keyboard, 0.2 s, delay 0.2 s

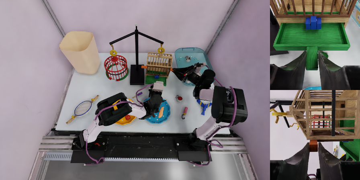R 230 643 525, -65 -1 76, 0 100 1, 14. L 115 740 468, 17 4 98, 99 2 -17, 20. Camera 849, -2 86 51, 100 3 0

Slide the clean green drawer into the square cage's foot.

R> a1 x14 L> d1 r2 w8 x4
